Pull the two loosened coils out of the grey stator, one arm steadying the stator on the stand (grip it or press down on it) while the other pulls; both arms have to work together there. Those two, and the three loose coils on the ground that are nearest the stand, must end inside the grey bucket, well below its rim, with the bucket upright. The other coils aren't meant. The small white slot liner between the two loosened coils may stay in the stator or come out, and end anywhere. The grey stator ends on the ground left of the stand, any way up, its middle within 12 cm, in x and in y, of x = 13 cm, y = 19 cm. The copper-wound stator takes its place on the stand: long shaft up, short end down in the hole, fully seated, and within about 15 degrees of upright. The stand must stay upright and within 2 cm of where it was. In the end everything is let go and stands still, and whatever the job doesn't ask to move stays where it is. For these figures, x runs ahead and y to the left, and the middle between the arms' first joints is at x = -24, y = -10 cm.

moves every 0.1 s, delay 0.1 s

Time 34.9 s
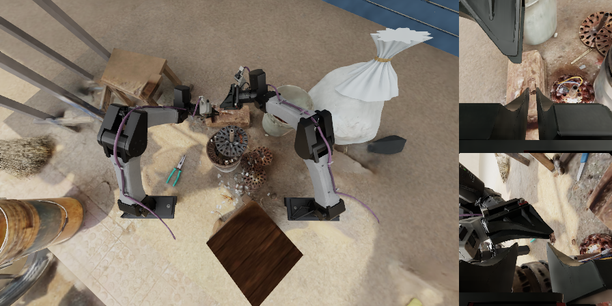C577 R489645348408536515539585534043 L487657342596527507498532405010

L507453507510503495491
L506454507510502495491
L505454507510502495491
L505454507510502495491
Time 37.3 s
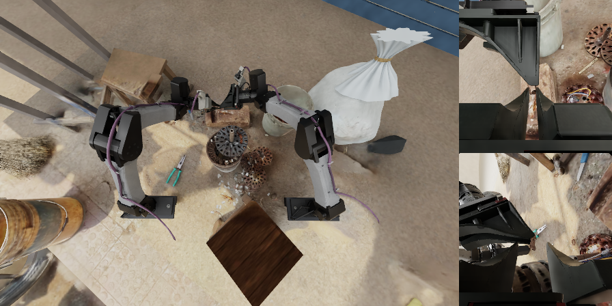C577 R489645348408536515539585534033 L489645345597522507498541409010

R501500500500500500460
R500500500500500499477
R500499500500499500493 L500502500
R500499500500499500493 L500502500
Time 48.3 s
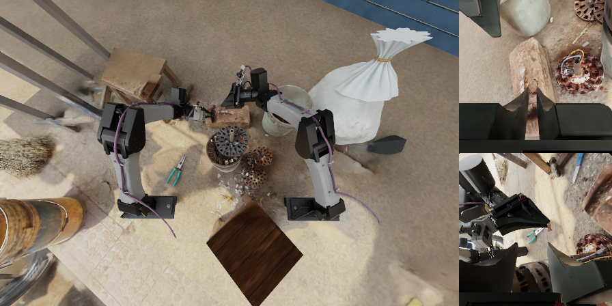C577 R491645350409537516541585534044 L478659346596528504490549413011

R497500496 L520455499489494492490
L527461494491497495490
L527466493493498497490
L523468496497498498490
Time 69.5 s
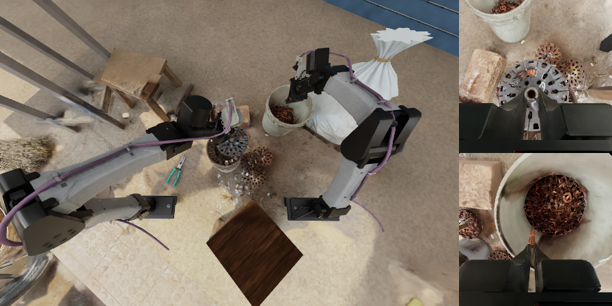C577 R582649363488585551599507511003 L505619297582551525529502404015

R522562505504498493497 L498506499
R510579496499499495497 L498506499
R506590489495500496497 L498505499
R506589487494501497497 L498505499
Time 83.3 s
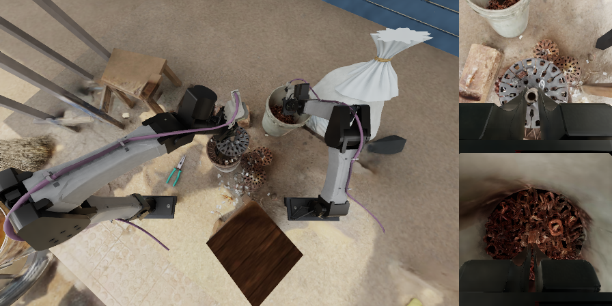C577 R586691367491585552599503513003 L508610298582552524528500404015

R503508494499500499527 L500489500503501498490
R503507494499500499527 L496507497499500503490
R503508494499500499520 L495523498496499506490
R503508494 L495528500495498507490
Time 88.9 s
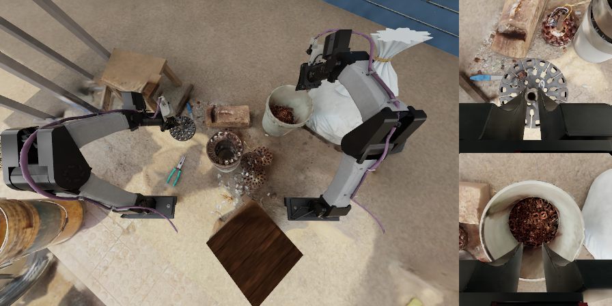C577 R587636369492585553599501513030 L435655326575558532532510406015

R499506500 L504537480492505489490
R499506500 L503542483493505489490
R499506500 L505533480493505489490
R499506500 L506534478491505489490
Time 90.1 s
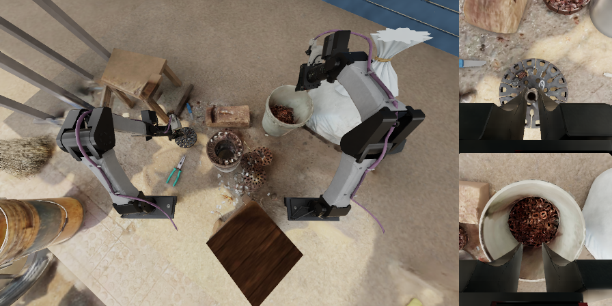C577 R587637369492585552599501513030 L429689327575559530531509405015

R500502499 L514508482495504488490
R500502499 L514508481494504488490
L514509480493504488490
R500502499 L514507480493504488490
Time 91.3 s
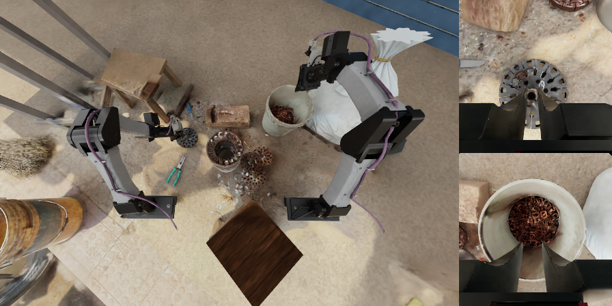C577 R587638368492585552599501513030 L429693328576557531532508406015

L514509478494505491490
L513509478494505491490
L513509478494504492490
L512508479494504493490
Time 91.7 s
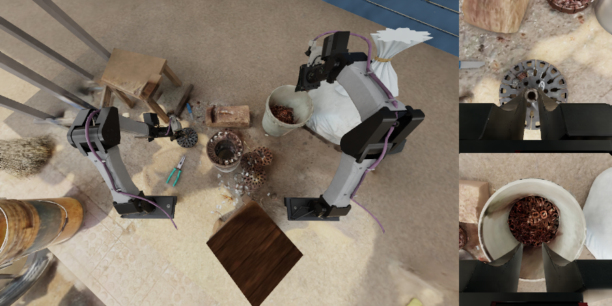C577 R587638368492585552599501513030 L429693328578554530531508405015

L512508480493503495490
L510508481493502496490
L509508481492501496490
L508509482492500497490
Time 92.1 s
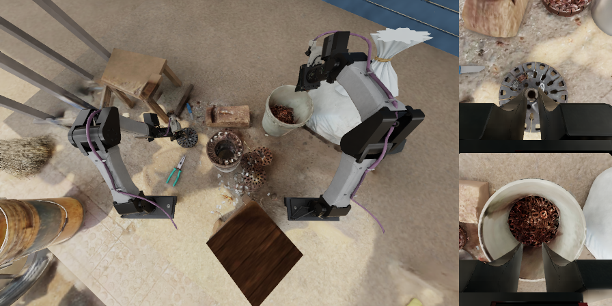C577 R587638368492585552599501513030 L430693327580552529528509405015

L508509482491500497490
L508509482491499497490
L507508483492499497490
L507509482491499498490
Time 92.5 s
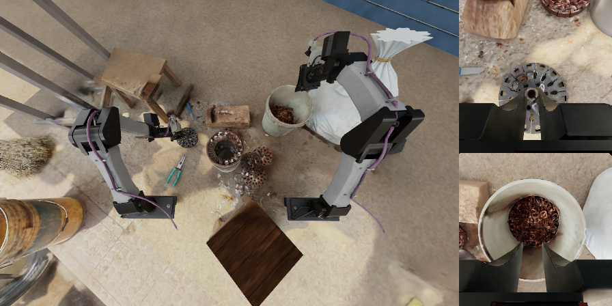C577 R587638368492585552599501513030 L430693327581552529528510404015

L506509482491499498490
L502505492496499500514
L497502502500499502500
L496503501500499502514
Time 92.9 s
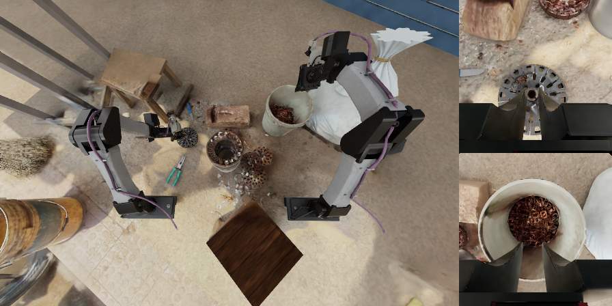C577 R587638368492585552599501513030 L434691326585546526525508404028

L486508504500496507500
L481511505499495509500
L480513505499494511500
L479513506499494511500
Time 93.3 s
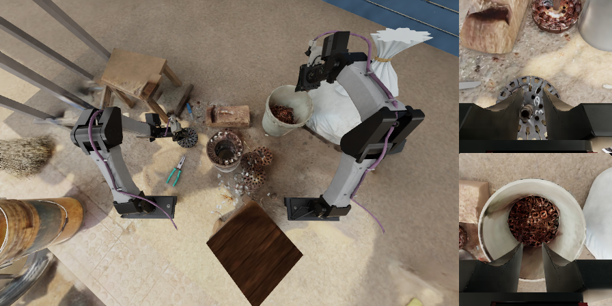C577 R587638368492585552599501513030 L436690326587543525524507403030

L479514505499494512500
L481514505499494512523
L482513505499495511523
L484511504499495509513
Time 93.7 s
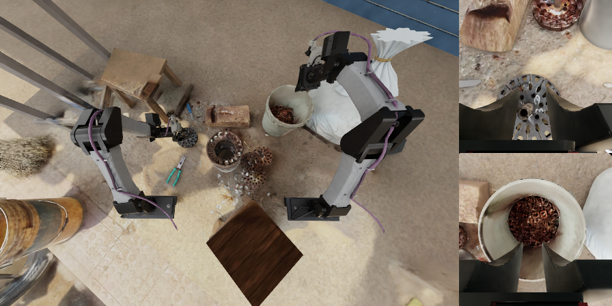C577 R587638368492585552599501513030 L434691327584547526526508404052

L486509503500496508500
L490507502500497506500
L495505501500499504500
L496494499
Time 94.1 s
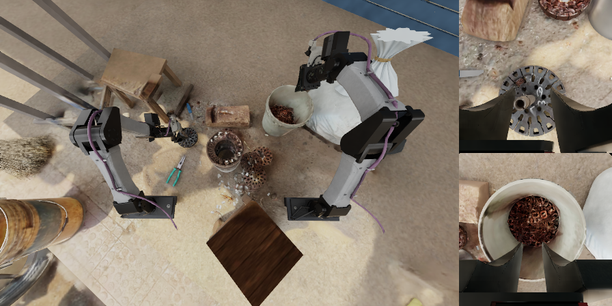C577 R587638368492585552599501513030 L431693327581552528528509404052

L496485498
L498468498
L500450502503502500500
L523453506505505499500
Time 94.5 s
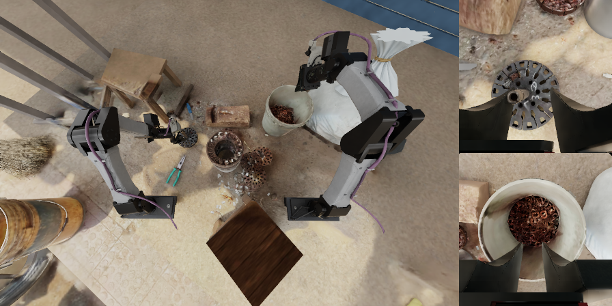C577 R587638368492585552599501513030 L430690324580554526529503404053

L545467508506508497500
L565489500502510496500
L574500494497510495500
L571508492494510495500
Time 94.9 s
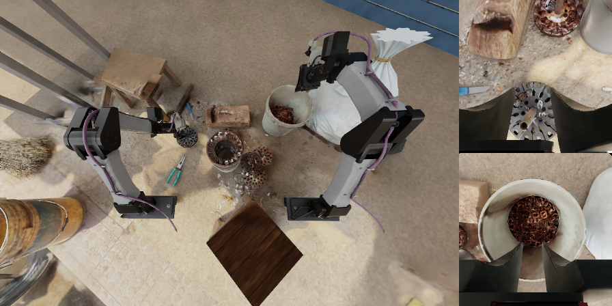C577 R587638368492585552599501513030 L446683329583551522519512403053

L568516492492510495500
L565520497493511495500
L563519499494513494500
L555519499495512495500
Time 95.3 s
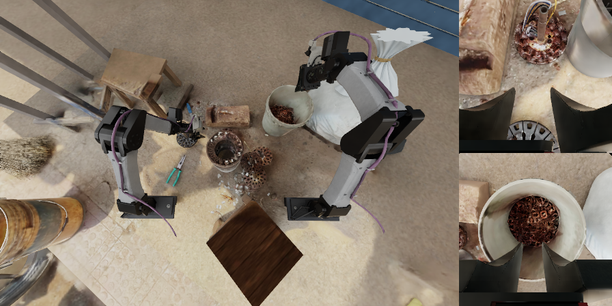C577 R587638368492585552599501513030 L467690328587549508507506400053

L547518496496510495500
L535515495497507496500
L527512495497504496500
L517505497499502496500
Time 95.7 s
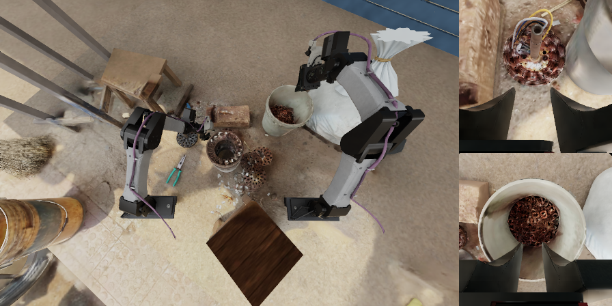C577 R587638368492585552599501513030 L478698328588548501500503400053

L512500497499502497500
L509497496498502498500
L508497496499503498500
L508497496499503498500
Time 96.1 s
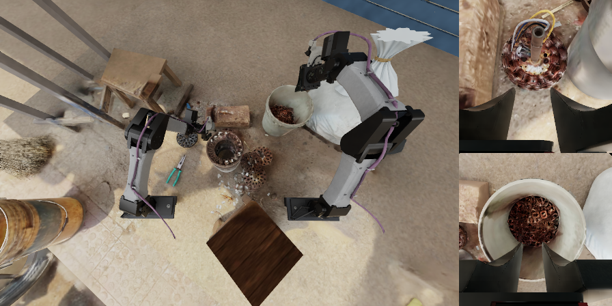C577 R587638368492585552599501513030 L479698328588547501500502400053

L508497496499503498500
L507498496499502498500
L505499496
L502501498
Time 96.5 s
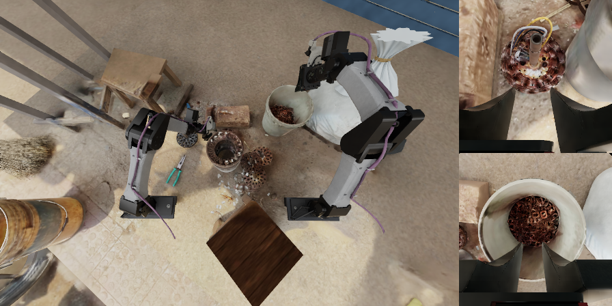C577 R587638368492585552599501513030 L481697327589546499498502400053

hold
hold
hold
L500499502
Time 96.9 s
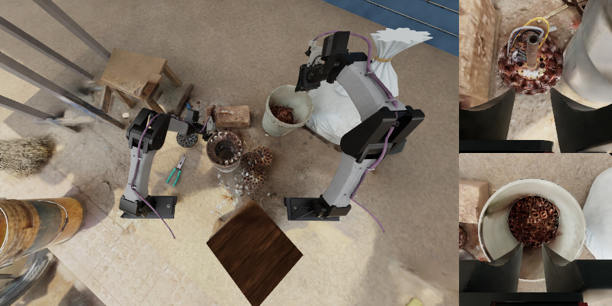C577 R587638368492585552599501513030 L481697327589545499498502400053

L500499502
hold
L508500502
L516501502
L521503500
L522505498
L520507499
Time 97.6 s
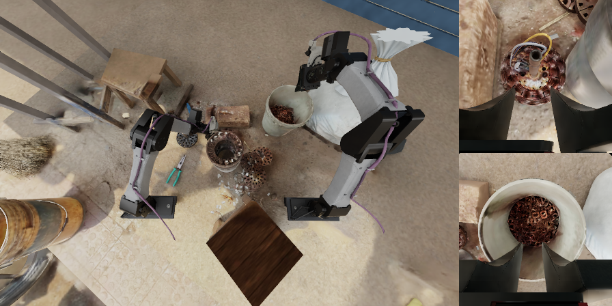C577 R587638368492585552599501513030 L487697327590544498496503400053

L518507501
L518507501499498502500
L518506501499498502500
L517506501499498502500
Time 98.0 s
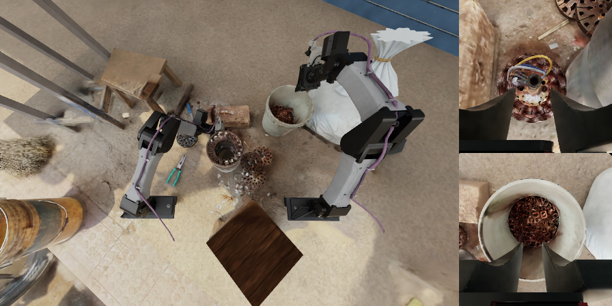C577 R587638368492585552599501513030 L495698327590544497496503400053

L515506502499497502500
L508505502500497502500
L502504502499497502500
L498504502500498502492
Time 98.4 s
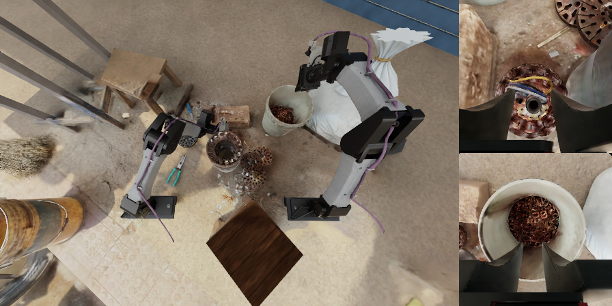C577 R587638368492585552599501513030 L499699327590543497496502400051

L498504503500498502492
L498504503500498502495
L498504503
L498503502
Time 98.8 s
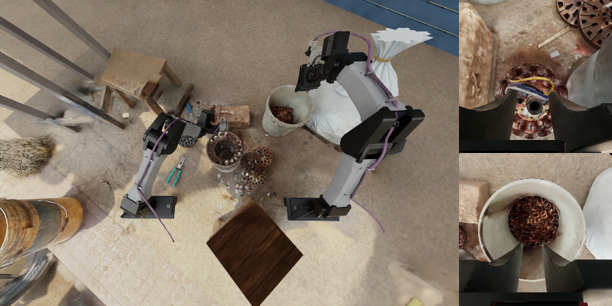C577 R587638368492585552599501513030 L499699327590544498497502400045

L498502501
L499501501500499501481
L499501501500500501481
L500500502500500500464
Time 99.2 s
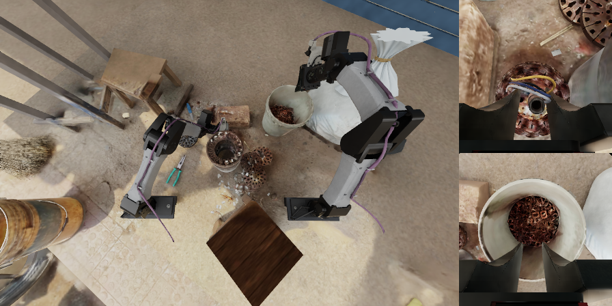C577 R587638368492585552599501513030 L498700327589545499498502400021

L500500502500500500474
L500500502500500500487
L500500502500500500486
L502495505500500500486
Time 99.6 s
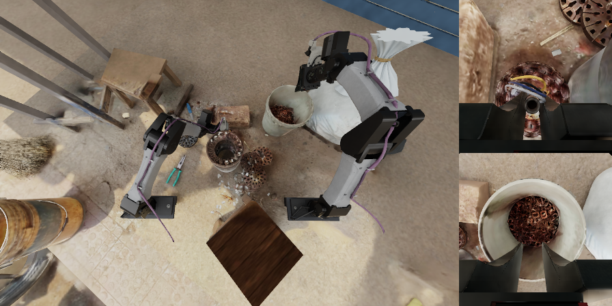C577 R587638368492585552599501513030 L499700328589546499498501400015

L504490507
L506484510
L508479512
L510475514503501498490
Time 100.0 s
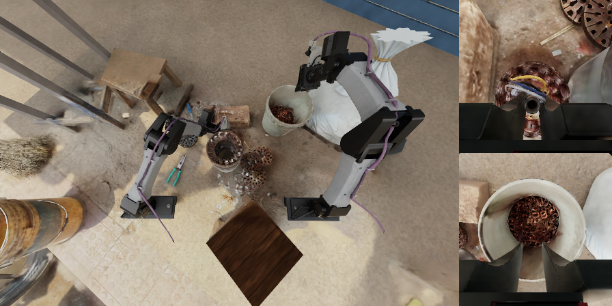C577 R587638368492585552599501513030 L499700328587549498499499400015

L511470515504501496490
L510470515504502495490
L510470514504502495490
L509470514505502494490
